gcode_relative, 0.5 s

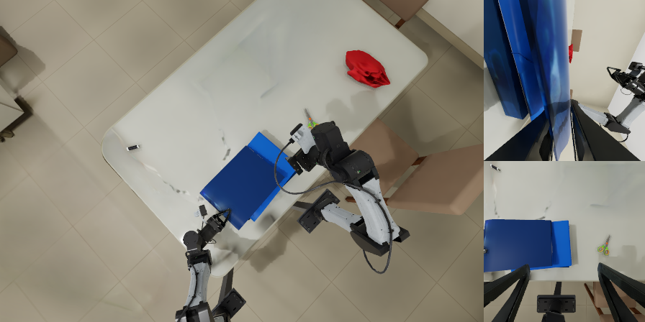R 279 -354 353, 47 1 -88, 1 -100 0, 98. L 294 -18 146, 1 -98 -20, 10 -20 97, 23. Camera 313 -114 1086, 10 -10 -99, -70 -71 0

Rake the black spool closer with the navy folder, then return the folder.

T2 G91 G1 X1.7 Y-0.2 Z4.4 A-0.7 B-0.4 C-0.2 S0.0
